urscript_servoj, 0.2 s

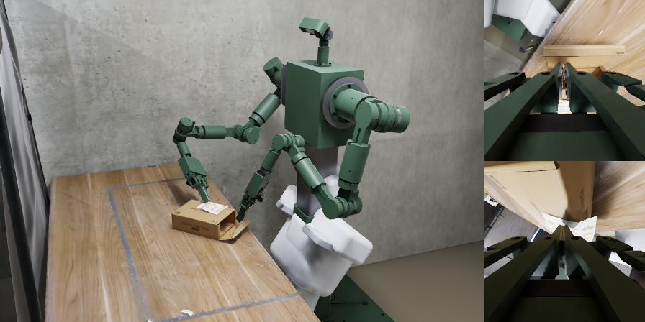R joints 141 -103 84 47 57 -88 -111, 474 -30 92, -9 88 -47, -82 -34 -47, 0. L joints -101 -92 160 -119 5 104 157, 377 107 61, 34 -25 -91, 71 71 7, 3. Camera 937 1681 897, -32 -88 -34, -94 34 0
servoj([2.4549, -1.8016, 1.4659, 0.8226, 1.0031, -1.5293, -1.9323]) # right
rq_move(255) # right
servoj([-1.7579, -1.6029, 2.7919, -2.0799, 0.0816, 1.8115, 2.7322]) # left
rq_move(246) # left

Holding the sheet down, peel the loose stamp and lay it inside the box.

servoj([-1.7158, -1.4926, 2.7832, -2.1251, 0.1003, 1.6453, 2.7301]) # left
rq_move(255) # left
